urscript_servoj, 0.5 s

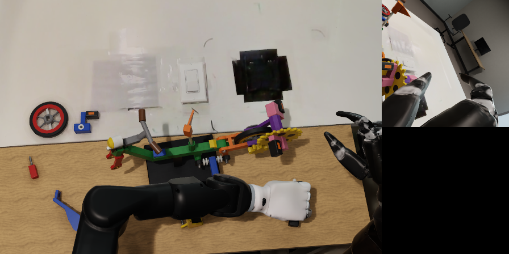R joints -26 -12 -44 -31 -27 -10 44, 410 -273 327, 73 66 -14, 48 -36 80, 39, tips 15 84 171, 14 137 190, 6 91 124, -8 97 116, -31 110 118. L joints -78 2 -90 18 42 -11 3, 313 -232 62, 11 -29 -95, -24 -93 26, 30, tips -12 95 163, -12 148 170, -3 110 116, 11 112 111, 35 114 109. Camera 139 15 1118, 35 -4 -94, -12 -99 0
servoj([-0.4469, -0.2044, -0.7645, -0.5439, -0.4782, -0.1679, 0.7653]) # right
rq_move(153) # right
set_thumb([0.015, 0.084, 0.171]) # right
set_index([0.014, 0.137, 0.190]) # right
set_middle([0.006, 0.091, 0.124]) # right
set_ring([-0.008, 0.097, 0.116]) # right
set_little([-0.031, 0.110, 0.118]) # right
servoj([-1.3546, 0.0269, -1.5707, 0.3129, 0.7368, -0.1906, 0.0579]) # left
rq_move(174) # left
set_thumb([-0.012, 0.095, 0.163]) # left
set_index([-0.012, 0.148, 0.170]) # left
set_middle([-0.003, 0.110, 0.116]) # left
set_ring([0.011, 0.112, 0.111]) # left
set_little([0.035, 0.114, 0.109]) # left

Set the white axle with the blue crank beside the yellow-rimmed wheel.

rq_move(137) # right
servoj([-1.3539, -0.0051, -1.6313, 0.3802, 0.7295, -0.1827, 0.1166]) # left
rq_move(155) # left
